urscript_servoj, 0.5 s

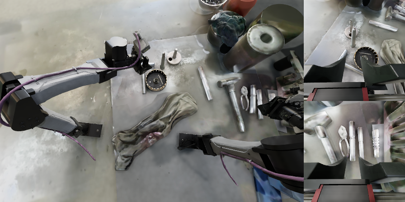R joints -67 98 63 -31 -36 -53, 213 -636 81, 67 -7 -74, -10 -99 0, 40. L joints -38 105 69 8 15 5, 382 -18 134, 51 -73 -45, -80 -59 4, 51. Camera 72 -93 654, 20 6 -98, 10 -99 -4
servoj([-1.1718, 1.7179, 1.1010, -0.5415, -0.6275, -0.9311]) # right
rq_move(138) # right
servoj([-0.6613, 1.8279, 1.2000, 0.1379, 0.2595, 0.0934]) # left
rq_move(107) # left

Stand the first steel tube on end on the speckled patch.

servoj([-1.1751, 1.7463, 1.1018, -0.5508, -0.6275, -0.9439]) # right
rq_move(140) # right
servoj([-0.6494, 1.7132, 1.1626, 0.0961, 0.2557, 0.0906]) # left
